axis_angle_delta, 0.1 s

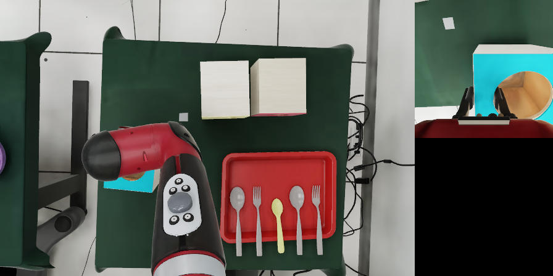R 634 212 149, 3 0 -100, -99 12 -3, 27. Camera 666 35 1050, -2 -1 -100, -1 -100 1

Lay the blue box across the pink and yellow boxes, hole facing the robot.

position: 0.1 -2.9 3.8; rotation: -0.11 -0.98 0.15 9.5; gripper: 0.0
